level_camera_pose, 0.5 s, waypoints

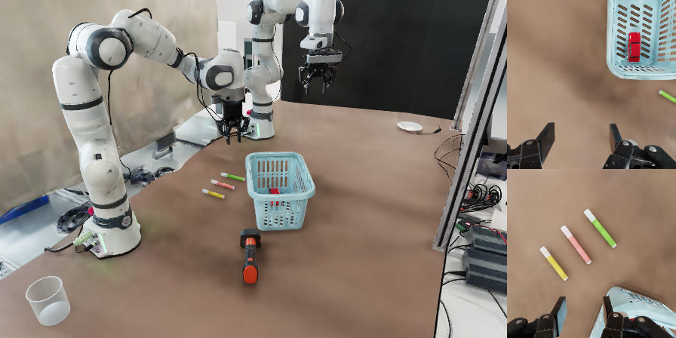R -80 617 1293, 0 100 -1, 90 1 44, 45. L 243 435 1350, 0 100 0, -100 0 -8, 63. Camera 857, 0 50 86, 100 0 0
R480654573500600499590501544045 L561609588500600500400500492063

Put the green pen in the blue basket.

R479694596500600500544500590045 L561609588500600500400500492062
